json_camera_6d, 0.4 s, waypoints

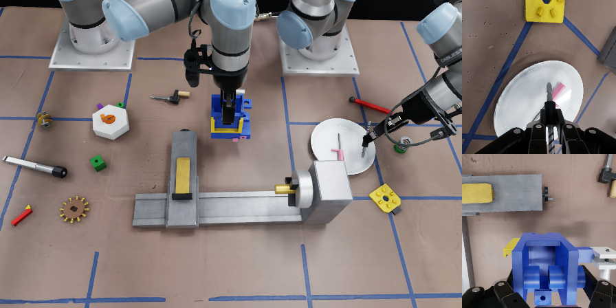R -11 -110 810, -5 48 87, -1 -87 48, 77. L 367 -43 860, -56 49 67, -69 18 -70, 15. Camera 792, 5 -49 -87
{"right": {"position": [-0.011, -0.110, 0.810], "rotation": [-0.999, -0.014, -0.053, -0.013, -0.875, 0.485], "gripper": 0.077}, "left": {"position": [0.367, -0.043, 0.860], "rotation": [0.460, 0.855, -0.239, -0.690, 0.175, -0.702], "gripper": 0.015}}

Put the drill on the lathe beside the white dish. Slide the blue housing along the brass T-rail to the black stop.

{"right": {"position": [-0.026, -0.106, 0.804], "rotation": [-0.971, 0.183, -0.153, -0.235, -0.853, 0.467], "gripper": 0.037}, "left": {"position": [0.338, -0.036, 0.862], "rotation": [0.322, 0.847, -0.423, -0.787, -0.010, -0.617], "gripper": 0.000}}
